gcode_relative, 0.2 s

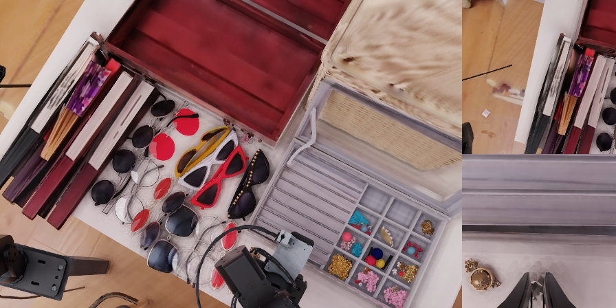R 169 -161 32, 40 -5 -91, -10 -100 1, 11. L 272 372 317, 51 5 -86, 10 -100 0, 98. Camera 139 -82 1093, 18 7 -98, 35 -94 0

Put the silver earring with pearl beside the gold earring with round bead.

T1 G91 G1 X0.4 Y-0.2 Z-5.8 A0.2 B-0.1 C0.1 S0.0
